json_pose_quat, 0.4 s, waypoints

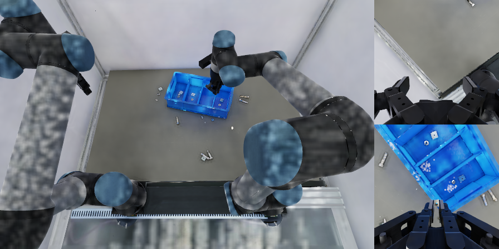R 449 -95 200, 1 0 -100, 63 -77 0, 9. L 314 409 415, 1 -2 -100, -64 -77 1, 85. Camera -150 12 967, 48 3 -88, 0 -100 -4
{"right": {"position": [0.449, -0.095, 0.200], "rotation": [0.001, 0.942, 0.336, 0.006], "gripper": 0.009}, "left": {"position": [0.314, 0.409, 0.415], "rotation": [0.006, 0.940, -0.340, 0.005], "gripper": 0.085}}

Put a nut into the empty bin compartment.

{"right": {"position": [0.507, -0.075, 0.106], "rotation": [-0.002, 0.900, 0.436, 0.001], "gripper": 0.000}}
